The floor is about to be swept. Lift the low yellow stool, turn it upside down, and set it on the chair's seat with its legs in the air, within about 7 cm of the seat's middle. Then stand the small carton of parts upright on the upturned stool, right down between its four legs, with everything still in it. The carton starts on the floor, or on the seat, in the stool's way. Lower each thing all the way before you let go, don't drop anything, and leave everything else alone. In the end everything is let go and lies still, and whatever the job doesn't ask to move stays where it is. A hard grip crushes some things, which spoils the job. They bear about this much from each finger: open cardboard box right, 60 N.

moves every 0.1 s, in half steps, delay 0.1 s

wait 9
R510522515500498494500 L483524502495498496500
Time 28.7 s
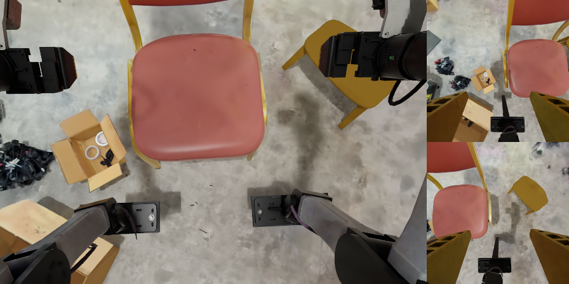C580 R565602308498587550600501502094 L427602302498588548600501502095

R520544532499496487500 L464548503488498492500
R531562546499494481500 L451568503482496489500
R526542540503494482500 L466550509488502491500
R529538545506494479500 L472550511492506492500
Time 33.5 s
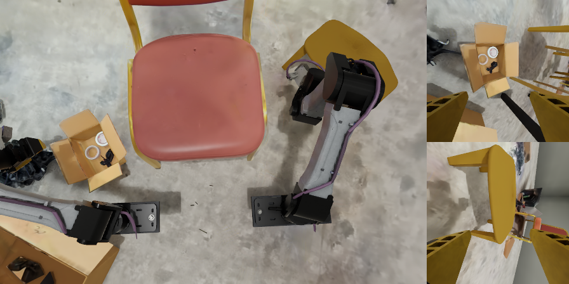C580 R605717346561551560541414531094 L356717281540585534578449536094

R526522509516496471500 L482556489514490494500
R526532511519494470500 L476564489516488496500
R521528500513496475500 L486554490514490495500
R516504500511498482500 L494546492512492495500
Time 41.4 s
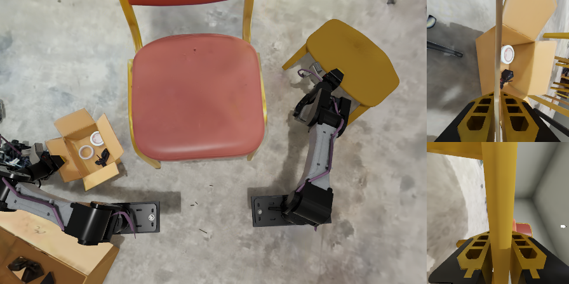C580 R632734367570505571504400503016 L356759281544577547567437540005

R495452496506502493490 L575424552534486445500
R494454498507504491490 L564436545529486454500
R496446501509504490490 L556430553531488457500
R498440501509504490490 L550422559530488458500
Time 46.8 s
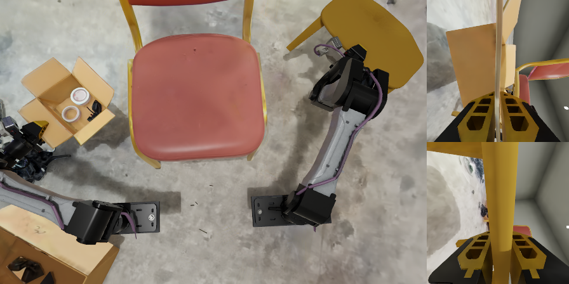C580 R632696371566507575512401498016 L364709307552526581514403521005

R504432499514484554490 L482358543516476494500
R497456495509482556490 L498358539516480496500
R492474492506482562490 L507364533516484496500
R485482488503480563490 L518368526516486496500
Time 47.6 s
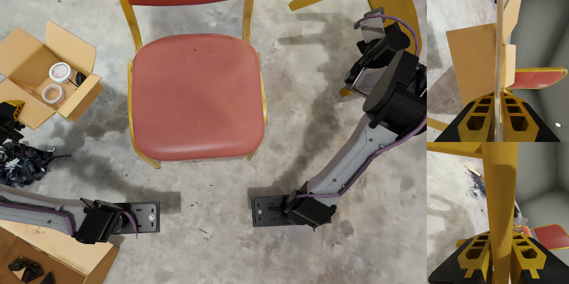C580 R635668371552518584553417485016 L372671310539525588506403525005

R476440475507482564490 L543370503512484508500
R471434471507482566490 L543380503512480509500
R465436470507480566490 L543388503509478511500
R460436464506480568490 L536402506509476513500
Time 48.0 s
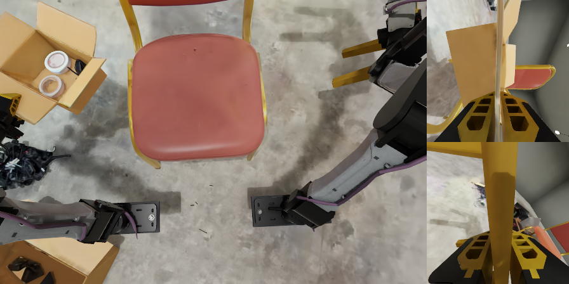C580 R634649368540522589574436482016 L386649307531524592503403524005

R457438461504478569490 L528412510511474513500
R456450463502480569490 L515428512511476513500
R456458465500482566490 L505442514511478511500
R460472472500484560490 L494450515513480512500
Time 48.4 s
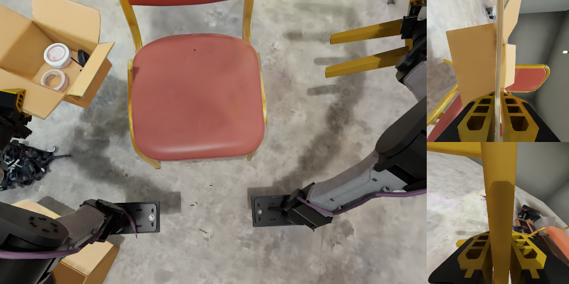C580 R631631362529522593588456483016 L396638306521524595501403524005

R457470474501484558490 L486462515511486513500
R457462474501484558490 L479468515512490516500
R461462475500484554490 L475470516512494518500
R454452473502482554490 L475472514512496518500
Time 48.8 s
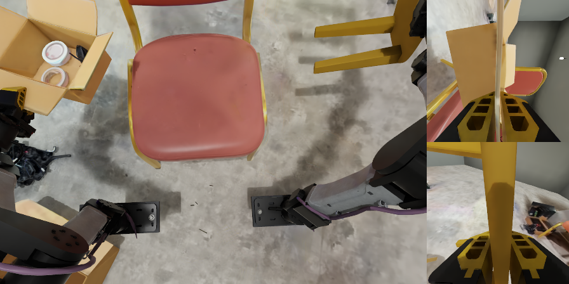C580 R627623357520524595596476486016 L397636306516524596497403524005

R448446469501480558490 L477472515511498520500
R451460474500482552490 L479472515511498520500
R440464471497478555490 L480472513511498520500
R428472466494476561490 L482474512512500518500
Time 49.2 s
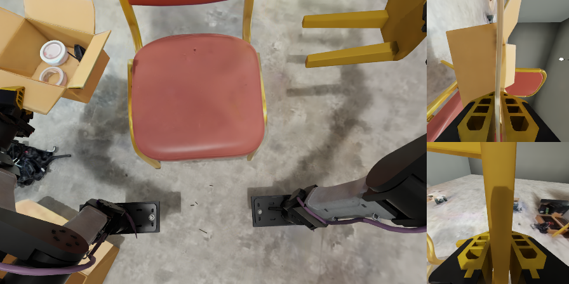C580 R623612353512522597599493489016 L397636307514524596498403524005

R441492473490478553490 L485478510510500515500
R430500468485474556490 L487480509509500513500
R423506462482470559490 L490482506506500510500
R436516468481474553490 L493486504504500507500
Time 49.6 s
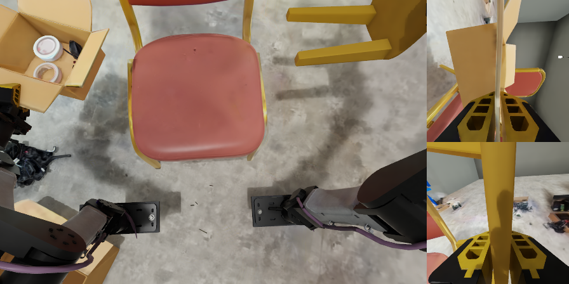C580 R616605348502522597600508496016 L395634308513521597503402521005

R423520464480470557490 L497492503
R414522460477468560490
R422526466477470554490
R411532461476466558490 L501504498
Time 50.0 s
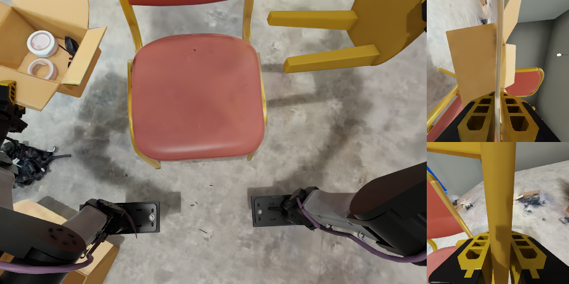C580 R608602343491525596597522504016 L394632308513520597506402519005

R404538457473464559490 L501504498
R413542462472468557490 L501504498
R400550458469464560490 L501504498
R390558453468460564490 L501504498
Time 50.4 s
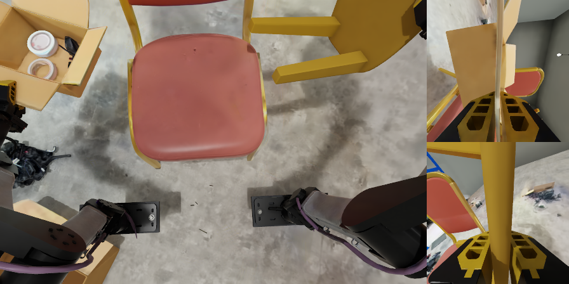C580 R600600339480526595594532511016 L394632308513520597506402519005

R398562455467462561490 L501504498
R384570454464458565490 L501504498
R374574451461454566490 L501504498
R378576452461454566490 L501504498
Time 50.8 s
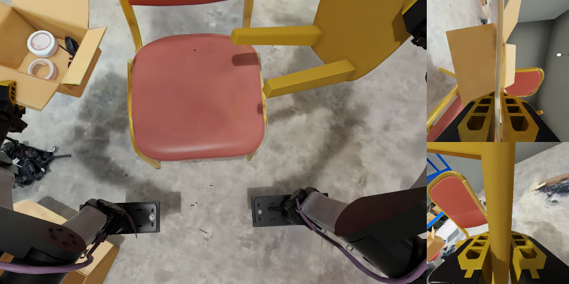C580 R591600335469527591589541518016 L394632308513520597506402519005

R374578447461452566490
R370576444461452566490
R373572442462452564490
R368570439460450564490
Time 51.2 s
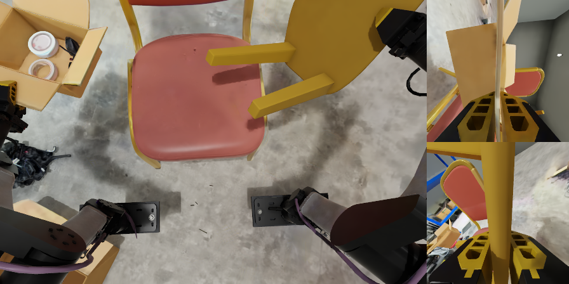C580 R580605332456529585582551525016 L394632308513520597505402519005

R367566434460448564490
R366568430459448566490
R363568425457448567490
R364564421457448567490
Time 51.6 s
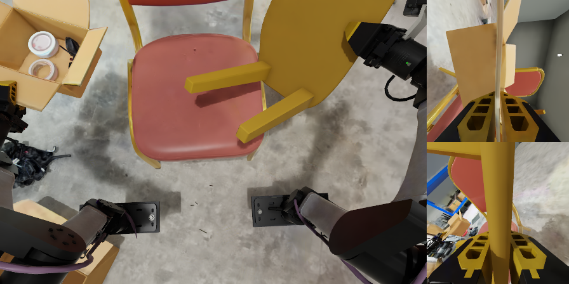C580 R567611328442532575575557533016 L394632308513520597505402520005

R363558419455448566490
R366554415453450566490
R367552412450450567490
R370548408448450569490
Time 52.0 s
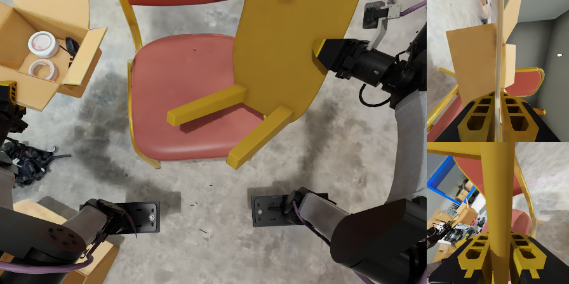C580 R553619324430535562567562541016 L394632308513520597505402520005

R373546405444452568490
R377544406440452568490
R384544408436456567490
R387546413428456567490
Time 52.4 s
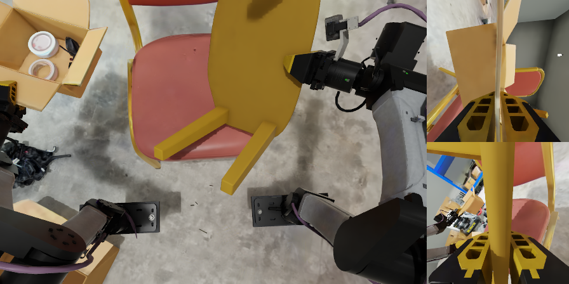C580 R540625318420536547558565548016 L394632308513520597505402520005

R388552417419458567490
R403544424418464565490
R409542438413468561490
R413540453407474558490
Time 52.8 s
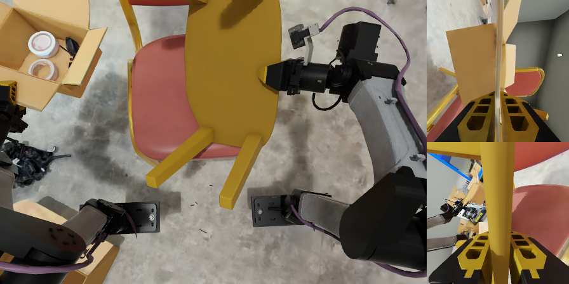C580 R528633316413538532549571550016 L394632308513520597505402520005

R422532460408478556490
R428528474409482552490
R435528486410486548490
R435536495409488545490
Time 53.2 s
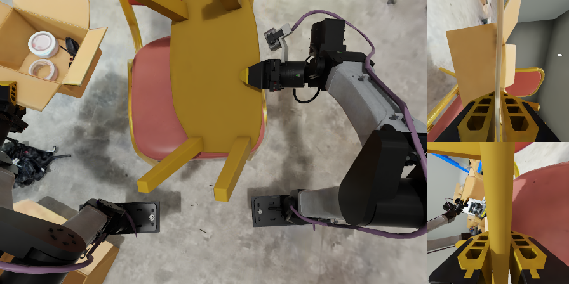C580 R519642319410539517543581541016 L394632308513520597505402520005

R447528475415490545490
R451538468416492541490
R455548469419492540490
R453562475419490538490
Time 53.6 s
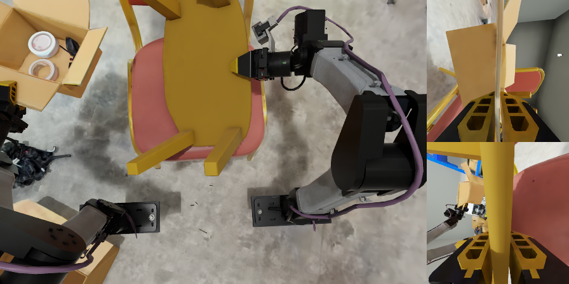C580 R514648326408538513540586531016 L394632308513520597505402520005

R459556468424490535490
R467556456431490533490
R473554447440490529490
R474556445445488528490
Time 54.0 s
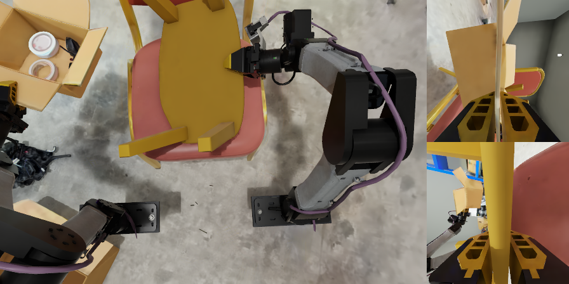C580 R511655330407536510537591519016 L394632308513520597505402520005

R476558444447488527490
R477558442448488525490
R479558440450488522490
R480558438453488520490
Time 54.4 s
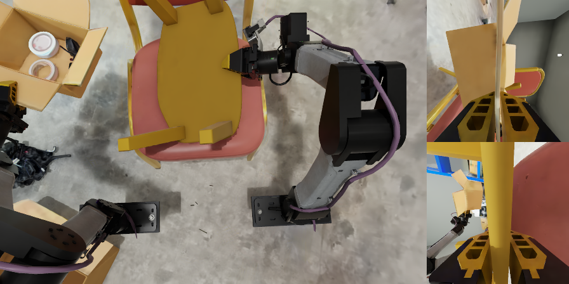C580 R510658332406533509534593515016 L394632308513520597505402520005

R482558439453488518490
R482562437456488517490
R482564437456488517490
R483562435456488515490
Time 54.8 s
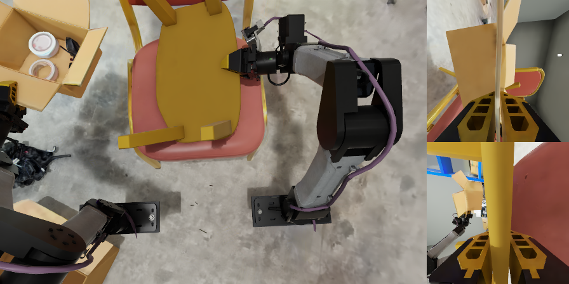C580 R509659332405531508532594513016 L394632308513520597505402520005

R485560436456488515490
R485558434457488513490
R487556432457488513490
R487556432457488513490
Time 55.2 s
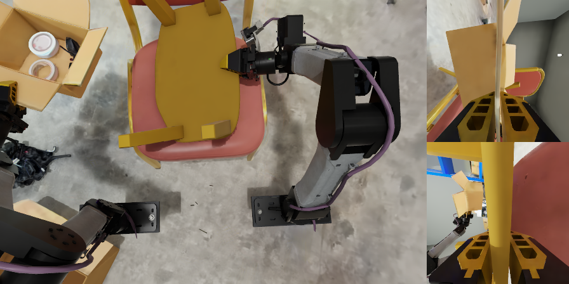C580 R508660333405530508531594513016 L394632308513520597505402520005

R487556432457488513490
R487552434458488511490
R490544437461490508490
R494532445466492503490
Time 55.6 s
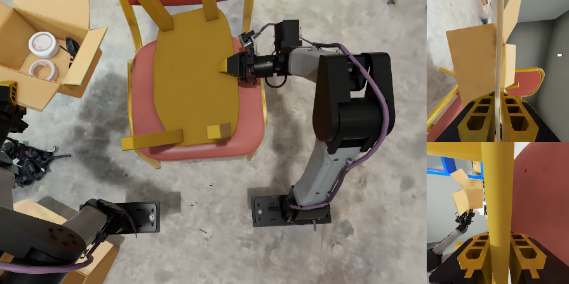C580 R507663330403525504526596510016 L394632308513520597505402520005

R500524454469496500490
R504520464470500496490
R504518472470502496490
R504514478472502495490
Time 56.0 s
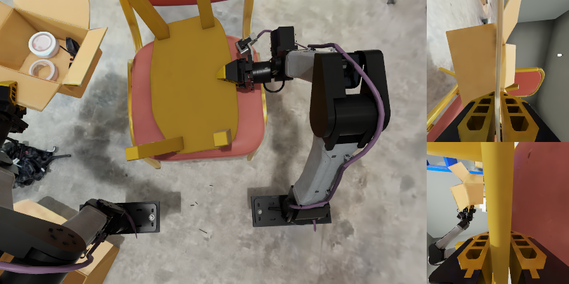C580 R506665327403523499522597509016 L394632308513520597505402520005

R505512483472502495490
R504510485477502494490
R503508490481502495490
R503504497488502497490
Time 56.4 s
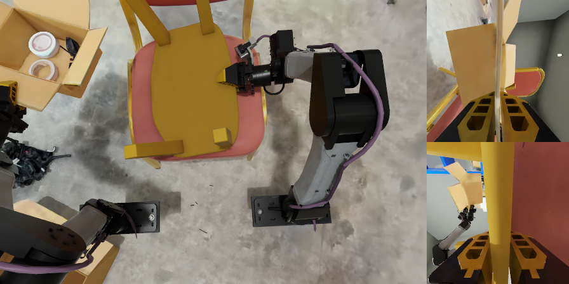C580 R506666324403524498524597501016 L394632308513520597505402520005

R502500501494502498490
R501502502495502486514
R499502502499502475510
R498506501501502459523
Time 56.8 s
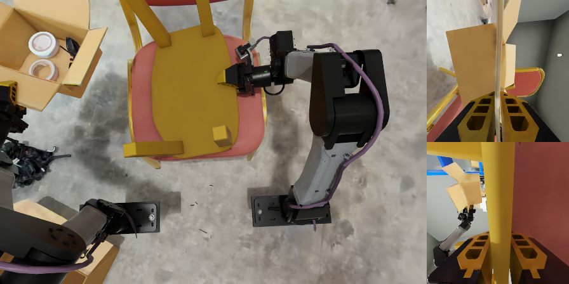C580 R507668324404527497527596499022 L394632308513520597505402520005

R495492505506502454513
R491480510511502451522
R492484512510502447515
R492488514510504447523
